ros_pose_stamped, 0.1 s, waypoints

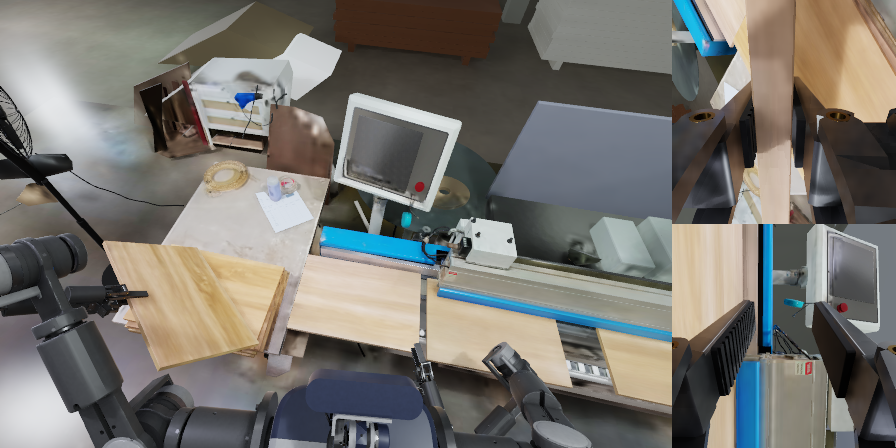R 338 -230 156, 97 24 1, -1 0 100, 39. L 346 650 366, 48 -50 -72, -50 52 -69, 15. Camera -54 42 1288, 63 3 -78, 8 -100 2
right_pose: {position: {x: 0.3380, y: -0.2304, z: 0.1556}, orientation: {x: 0.432, y: 0.554, z: 0.560, w: 0.439}}
right_gripper: {position: 0.0392}
left_pose: {position: {x: 0.3465, y: 0.6500, z: 0.3656}, orientation: {x: -0.346, y: 0.860, z: -0.348, w: 0.138}}
left_gripper: {position: 0.0151}

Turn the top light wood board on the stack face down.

right_pose: {position: {x: 0.3401, y: -0.2305, z: 0.1577}, orientation: {x: 0.430, y: 0.560, z: 0.557, w: 0.437}}
right_gripper: {position: 0.0415}
left_pose: {position: {x: 0.3361, y: 0.6541, z: 0.3556}, orientation: {x: -0.353, y: 0.855, z: -0.355, w: 0.139}}
left_gripper: {position: 0.0000}
